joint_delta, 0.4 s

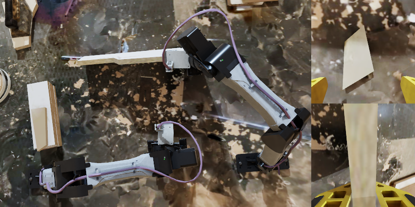R joints 41 111 114 -67 11 -55, 371 -126 237, 45 14 -88, 89 2 46, 17. L joints -85 122 97 -55 -22 -84, 96 -39 84, 39 -14 -91, -2 -99 14, 83. Camera 51 10 1073, 20 -1 -98, -7 -100 0

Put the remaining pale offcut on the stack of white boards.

R500500500500500500483 L514568523496500495501
